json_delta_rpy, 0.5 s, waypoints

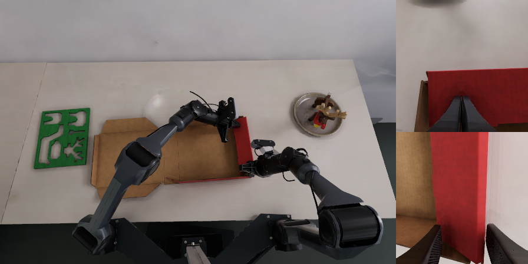R 208 -208 52, 6 37 -93, 5 -93 -36, 42. L 390 -172 58, 1 -78 -63, -100 -1 -1, 0. Camera 7 -11 956, 37 -1 -93, -2 -100 0

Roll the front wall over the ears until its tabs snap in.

{"right": {"position": {"x": 9.6, "y": -3.0, "z": 4.8}, "rotation": {"roll": -3.4, "pitch": -1.7, "yaw": -1.2}}, "left": {"position": {"x": -40.2, "y": 40.6, "z": -3.5}, "rotation": {"roll": 4.8, "pitch": 1.4, "yaw": -0.3}}}
